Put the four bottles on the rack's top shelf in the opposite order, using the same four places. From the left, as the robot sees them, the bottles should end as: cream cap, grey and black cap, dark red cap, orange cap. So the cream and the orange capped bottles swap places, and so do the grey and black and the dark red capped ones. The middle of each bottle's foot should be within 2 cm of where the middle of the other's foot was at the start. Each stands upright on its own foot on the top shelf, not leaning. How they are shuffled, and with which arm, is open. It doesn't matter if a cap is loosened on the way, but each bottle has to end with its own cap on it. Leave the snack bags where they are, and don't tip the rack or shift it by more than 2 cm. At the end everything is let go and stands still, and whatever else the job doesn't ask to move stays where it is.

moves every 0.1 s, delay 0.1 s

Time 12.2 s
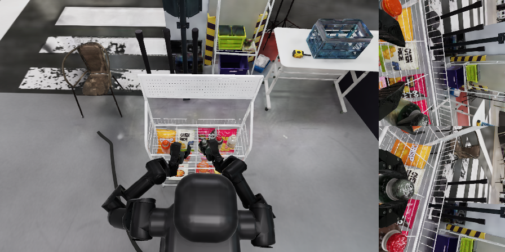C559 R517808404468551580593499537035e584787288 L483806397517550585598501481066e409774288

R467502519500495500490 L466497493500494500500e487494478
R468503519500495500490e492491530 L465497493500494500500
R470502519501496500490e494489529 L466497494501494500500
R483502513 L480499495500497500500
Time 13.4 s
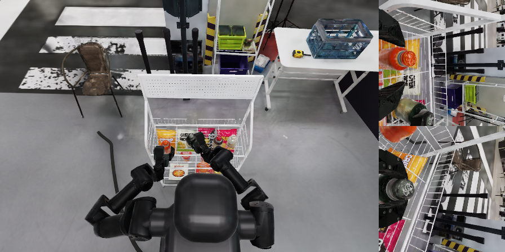C559 R498815415461551577589499545035e579781305 L458805393505550586600501494066e398766275

R497504502e505496505 L492501500500499500500
R498505501501499500490e507495506 L494503501
R499506502 L495504503
R499505501 L495504503500499500500
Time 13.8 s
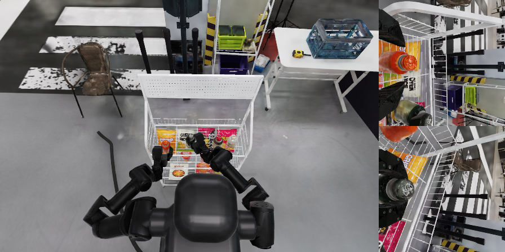C559 R498816416461551577589499546035e580781306 L456805393504550586600501495066e397765275

R499502500500499500532 L497502502
R499503500500500500532
R499503500500500500528
R499504499499500499512e503497504
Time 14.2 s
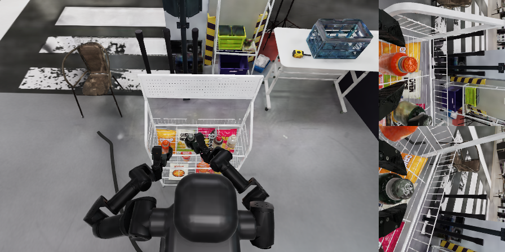C559 R497816416460550577589500546059e581780306 L455806393504550586600501495066e397765275

R500504498e504497504
R501502500
R500502499
R499502499
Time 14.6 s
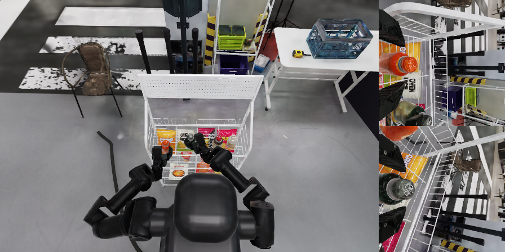C559 R497817416461550577589499546066e581780307 L455806394504550586600501495066e397765275

hold
hold
hold
hold
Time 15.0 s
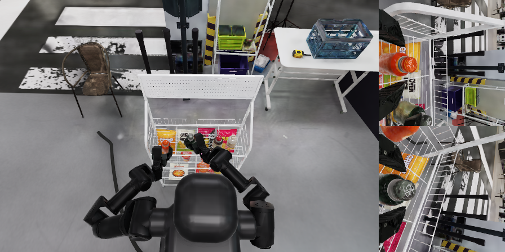C559 R497817416461551577589499546066e582780306 L455806394504550586600501495066e398766275

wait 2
R505492495 L500506507
R510484489500502500500 L501513515
R520481487501504501500 L502518517
R525482486500505501500 L502519517
